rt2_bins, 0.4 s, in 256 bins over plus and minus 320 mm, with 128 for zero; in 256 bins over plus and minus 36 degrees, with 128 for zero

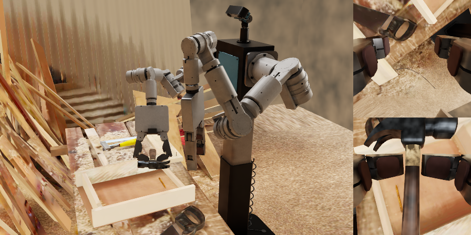R 551 218 145, 16 55 -82, 96 -28 0, 4. L 437 441 266, -9 -2 -100, -66 -75 7, 102. Camera 948 1614 908, -32 -88 -34, -94 34 0

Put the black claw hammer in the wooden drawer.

0 126 130 91 117 135 129 255 128 128 128 128 128 128 0
